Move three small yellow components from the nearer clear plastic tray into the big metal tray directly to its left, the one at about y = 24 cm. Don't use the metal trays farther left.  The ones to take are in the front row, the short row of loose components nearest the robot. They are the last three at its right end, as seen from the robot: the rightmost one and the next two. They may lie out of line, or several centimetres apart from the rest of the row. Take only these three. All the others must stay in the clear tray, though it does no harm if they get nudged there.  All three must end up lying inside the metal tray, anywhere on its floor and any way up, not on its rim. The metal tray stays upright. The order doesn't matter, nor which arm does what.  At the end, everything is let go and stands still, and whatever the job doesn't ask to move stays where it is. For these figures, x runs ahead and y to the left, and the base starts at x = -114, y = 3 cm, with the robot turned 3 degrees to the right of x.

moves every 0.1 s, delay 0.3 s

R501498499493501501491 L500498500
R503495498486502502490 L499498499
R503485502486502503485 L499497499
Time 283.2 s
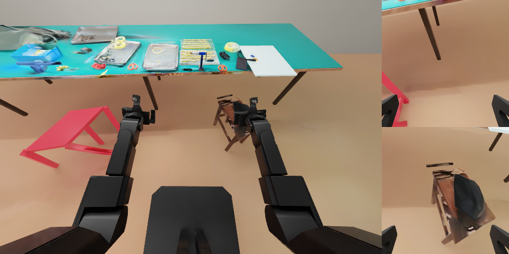C560 R575629351509553584599484500099e582605234 L439626351491551585599516501099e432606233

R503471509488502503491 L499496499
R507466508489502502486 L499493500
R510466505488502502491 L499492500
R511467503487502502486 L499491500
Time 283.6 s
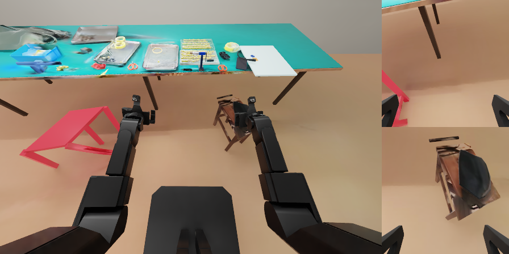C560 R574631347507574566599488502080e582604238 L439627350491553585599516501099e432606233

R511466504488503502492 L499491500
R510467504488503502486 L499491501
R509469503488502503491 L499492500
R507478505494502502495 L499493501
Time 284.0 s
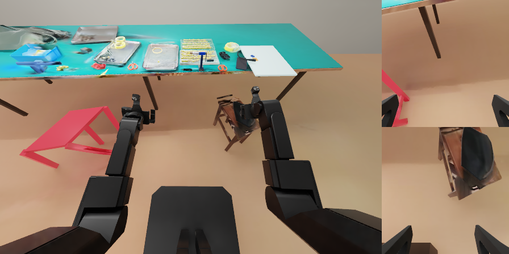C560 R576622346506588546600492503061e585601248 L439625350491553585599516501099e432606233

R510481505494502500491e576448526 L499493501
R504486499490500500491 L498493501
R520483499490499491495 L499492501
R513483504496499494500 L499493501
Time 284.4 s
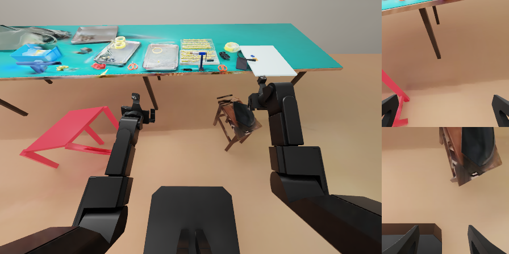C560 R576614346500594535600500502050e592594256 L439624350491553585599516501099e432606233

R497491502495500501491 L498493501
R495496497491500502491e517460523 L498493501
R508489501491501498495e519451525 L498492501
R516483507495502497500 L498493501
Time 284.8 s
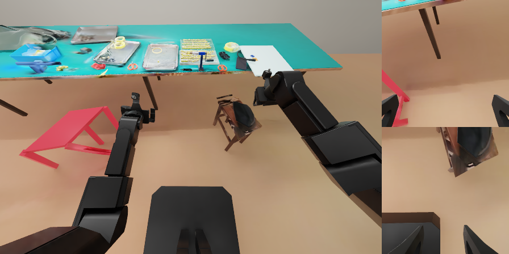C560 R578610345500598522600500502038e616570267 L439623350491553584599516501099e432606233

R508490504491502499491 L498492502
R503496498484502501491 L498491502
R507493504491501498495e502463522 L498491502
R514489510500503497500 L498492502
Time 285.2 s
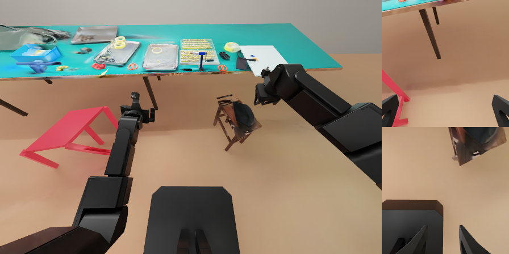C560 R579607344498600508600502502029e620557274 L439623350491553584599515501099e432606233

R508498502 L498493502
R502502499 L498493502
R502502499 L497495502
R502502500 L497496502
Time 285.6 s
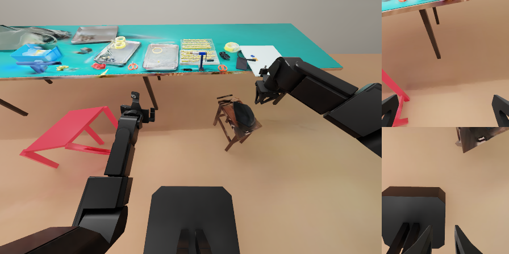C560 R580605345499600500600501502023e621548280 L440622350491553585599515501099e432605233

R501502499 L497498501
L498499500
hold
L498499500
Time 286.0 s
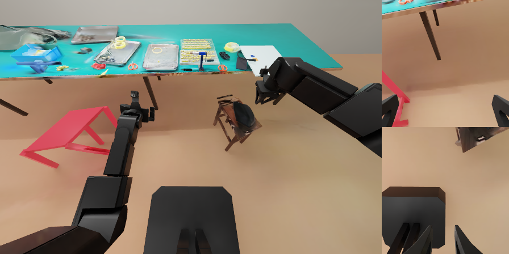C560 R580605345499600500600501501023e621548280 L439621350491552585599516501099e432605233

hold
hold
hold
hold
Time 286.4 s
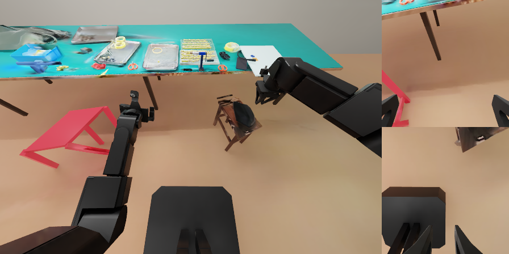C560 R580605345499600500600501501023e621548280 L439620350491552585599516501099e431605234

B505502500
B510504500
B514505500
B518507500
B519507500
B520507500
B520507500
B520508500
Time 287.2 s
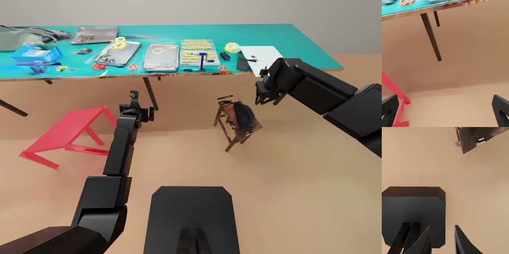C560 R578606343499600500600501500023e618549277 L436621350492552585599516500099e428606232

B520508500
B519508500
B519508500
B519507500
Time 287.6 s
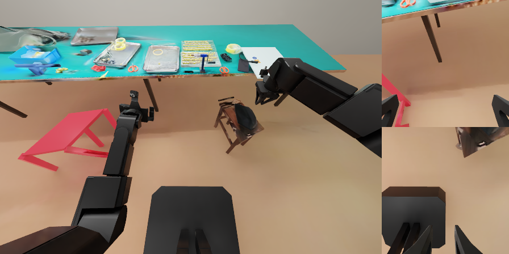C559 R581606345499600500600501500023e621550280 L440621352491552585599516500099e432606234

B519507500
B520507500
B520508500
B520508500
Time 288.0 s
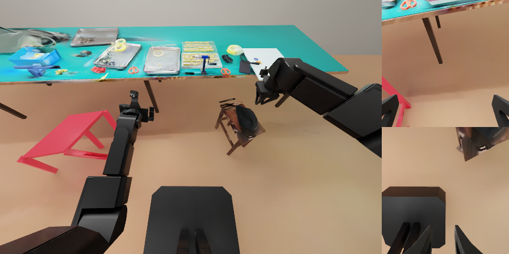C559 R580606346499600500600501500023e620550281 L439621352491552585599516500099e431606235

B520508500
B519508500
B519507500
B519507500
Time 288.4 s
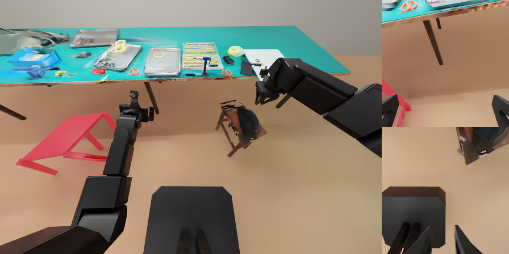C559 R580605347499600500600501501023e621549282 L439621352491552585599516501099e432606235

B519507500
B520507500
B520508500
B520508500
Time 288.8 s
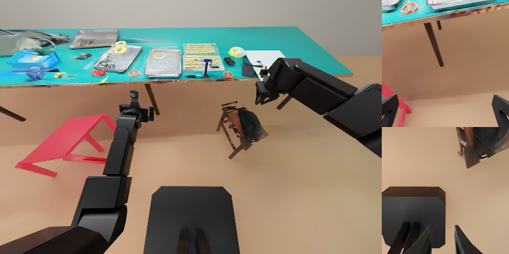C559 R582605345499600500600501500023e622549280 L440621352492552585599516500099e432606235

B520508500
B519508500
B519507500
B519507500
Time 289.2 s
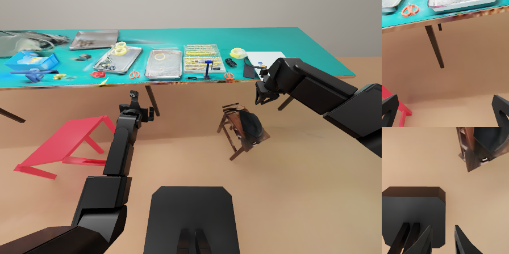C559 R579607346499600500600501501023e620551281 L438622351491552585599516501099e431607234

B519507500
B520508500
B520508500
B520508500
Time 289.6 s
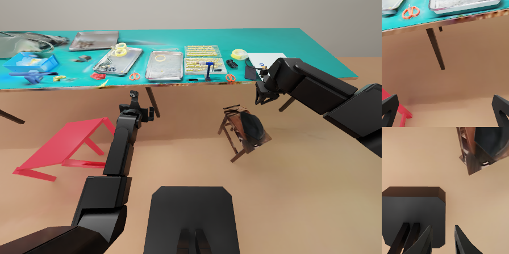C560 R580607343499600500600501500023e619550278 L438622350492552585599516500099e430607233

B520508500
B519507500
B519507500
B519507500
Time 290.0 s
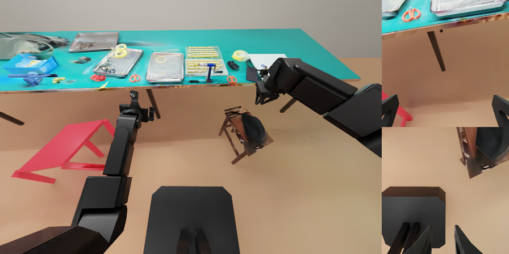C559 R583601344499600500600501500023e623545278 L441616349491552585599516501099e434601232

B519508500
B520508500
B520508500
B520508500
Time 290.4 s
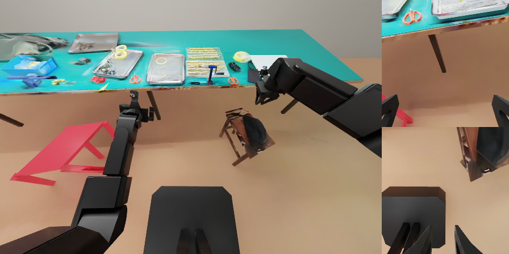C560 R579612345499600500600501500023e619555280 L438627351491552585599516501099e430612234

B520507500
B519507500
B519507500
B519507500
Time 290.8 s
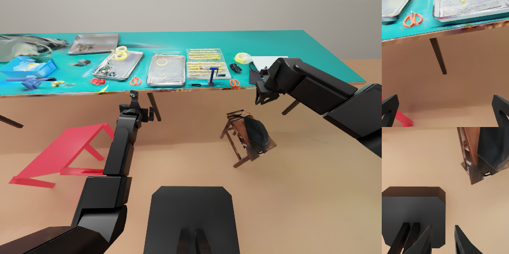C560 R579606343499600500600501501023e620550277 L438621347491552585599516501099e431606230

B519508500
B520508500
B520508500
B520508500
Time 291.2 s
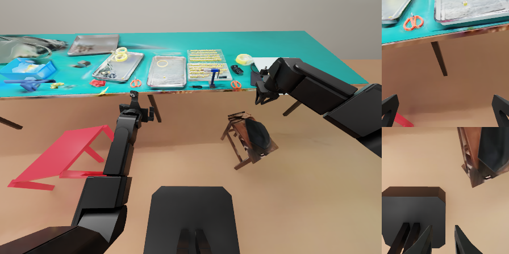C559 R580605345499600500600501499023e619548279 L438620352492552585599516500099e429605235

B520507500
B520507500
B519507500
B519508500
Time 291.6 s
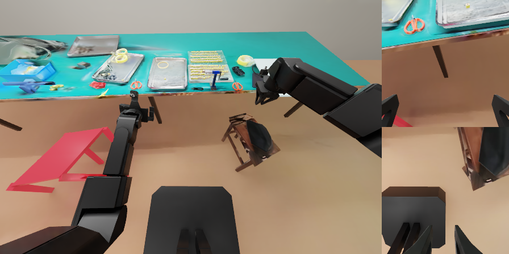C559 R584607349499600500600501501023e625551283 L442623354491552585599516501099e436608236

B519508500
B519508500
B520508500
B520507500
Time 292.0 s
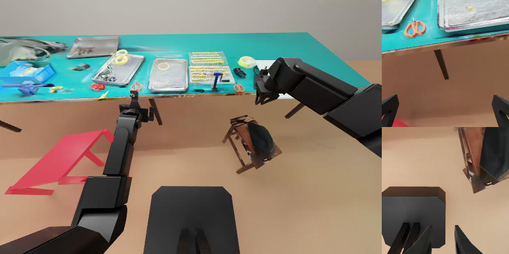C559 R585602349499600500600501501023e626546284 L443618354490552585599516502099e437603236

B520507500
B520507500
B519508500
B519508500
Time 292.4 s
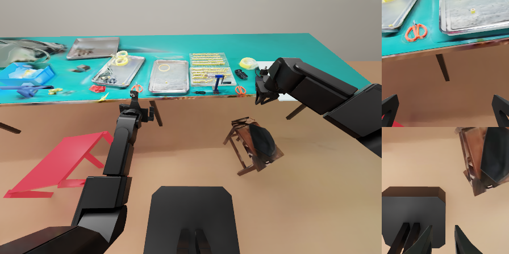C559 R579608346499600500600501501023e620552280 L437623350491552585599516501099e431608233

B519508500
B519508500
B520507500
B520507500
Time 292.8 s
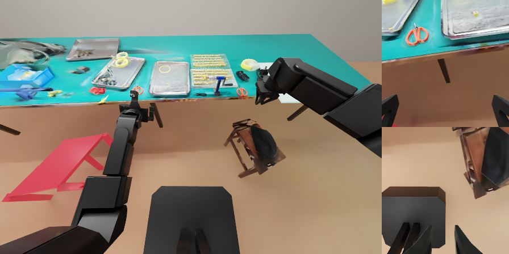C559 R581605346499600500600501499023e621549280 L440621353492552585599516500099e431606236

B520507500
B520507500
B519508500
B519508500
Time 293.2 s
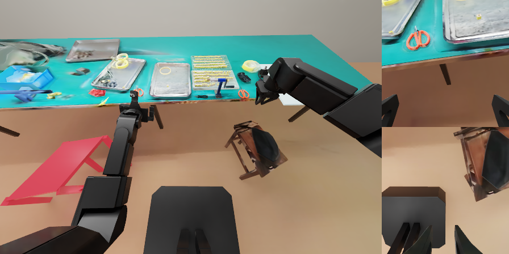C559 R575603350499600500600501500023e615546285 L433618356491552585599516501099e426603238

B519508500
B519508500
B520507500
B520507500
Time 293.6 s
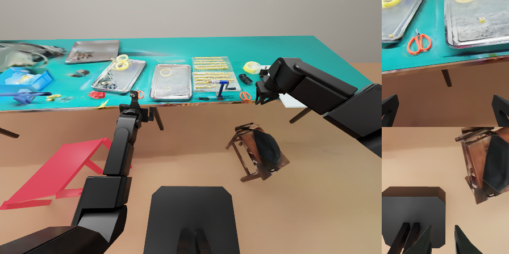C560 R580606346499600500600501500023e620549280 L438621351491552585599516501099e431606234

B520507500
B520507500
B519508500
B519508500
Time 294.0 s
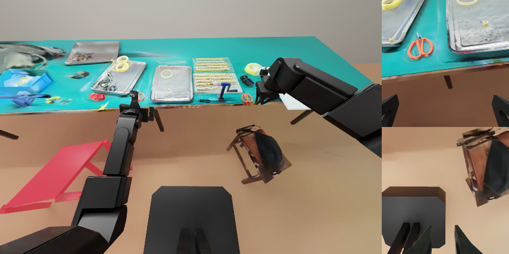C560 R578603344499600500600501501023e618547278 L436619349491552585599516501099e429604232

B519508500
B519508500
B520507500
B520507500
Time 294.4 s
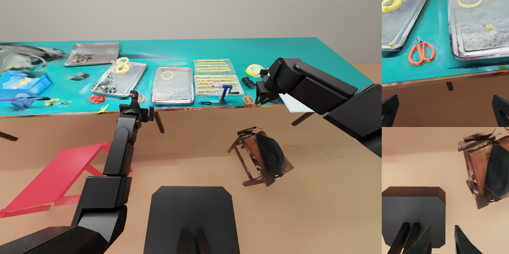C559 R579607346499600500600501500023e619550280 L437622352492552585599516500099e429607235

B520507500
B520508500
B519508500
B519508500
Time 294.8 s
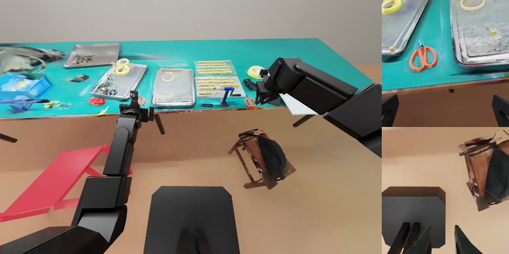C559 R580606347499600500600501501023e620549282 L438621353491552585599516501099e431606235

B519508500
B519507500
B520507500
B520507500
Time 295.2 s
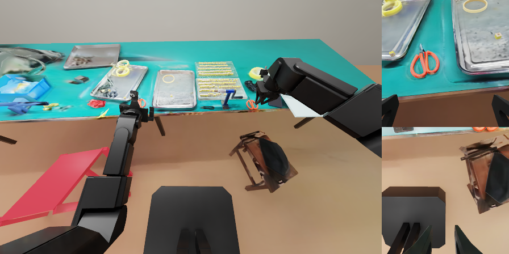C559 R579604349499600500600501500023e619547284 L437619356492552585599516500099e429604239

B520507500
B520508500
B519508500
B519508500
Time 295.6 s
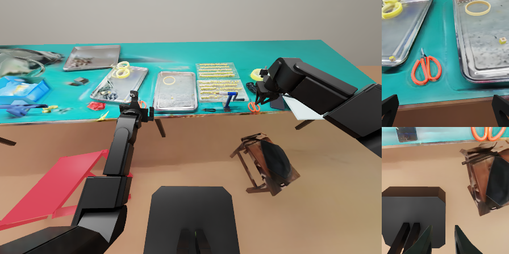C559 R582607345499600500600501500023e622551279 L441623351491552585599516501099e433608233

B519508500
B519507500
B520507500
B520507500
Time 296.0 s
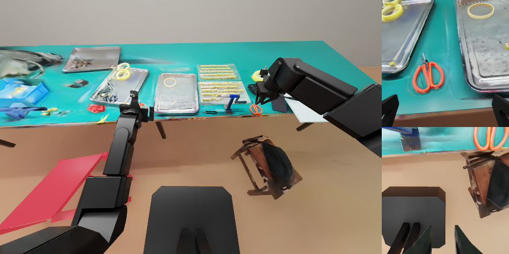C559 R578603345499600500600501500023e619547280 L437619351491552585599516501099e429604233

B520508500
B520508500
B520508500
B519508500
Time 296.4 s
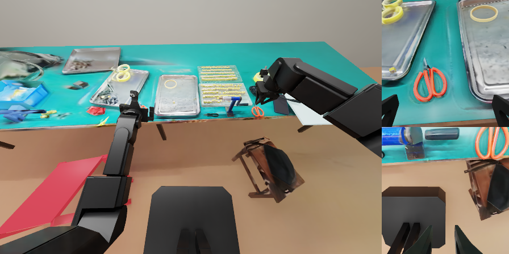C559 R578606347499600500600501501023e619550282 L437621353491552585599516501099e430606235

B519507500
B519507500
B519507500
B520507500
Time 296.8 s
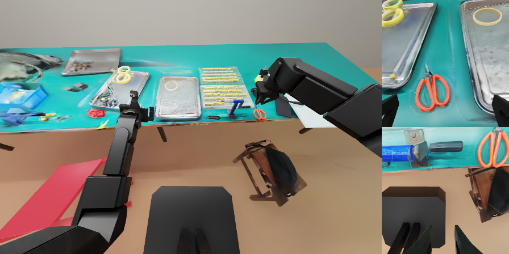C559 R580605345499600500600501499023e620548279 L439620353492552585599516499099e429605235

B520508500
B520508500
B520508500
B519508500
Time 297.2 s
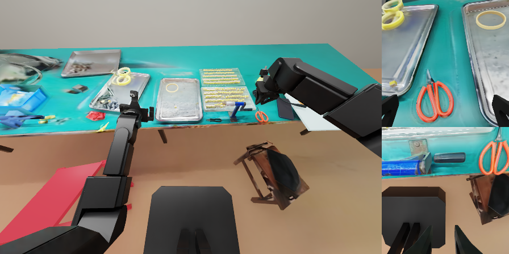C560 R586608346499600500600501500023e626552280 L444623351491552585599516501099e437608234

B519507500
B519507500
B519507500
B520508500
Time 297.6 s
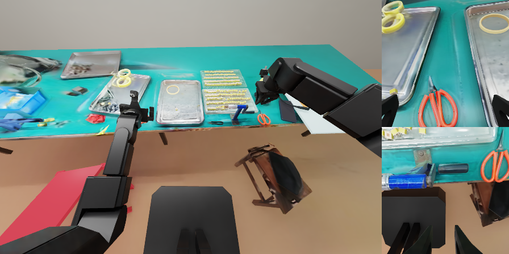C558 R580605352499600500600501502023e621548287 L438620356490552585599516502099e432605239

B520508500
B520508500
B520508500
B519507500
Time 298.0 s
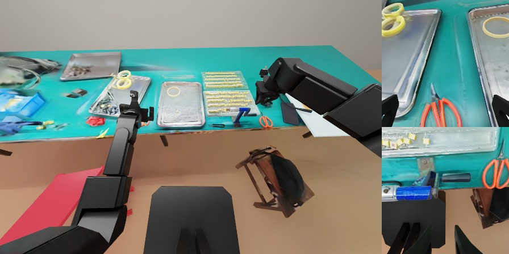C559 R582605346499600500600501501023e622548281 L440620351491552585599516501099e433605234

B519507500
B519507500
B519507500
B520508500
